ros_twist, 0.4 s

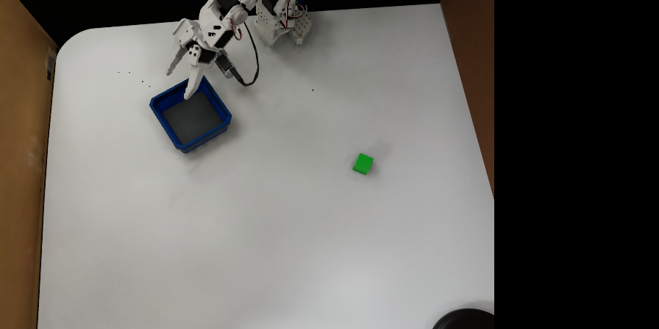R 122 -198 78, 38 -66 -65, -87 -49 -1, 50. Camera 534 -100 749, -35 2 -94, 7 100 -1

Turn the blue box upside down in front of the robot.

twist: {linear: {x: 0.004, y: -0.003, z: -0.014}, angular: {x: -0.08, y: -0.03, z: 0.00}}
gripper: {position: 0.049}
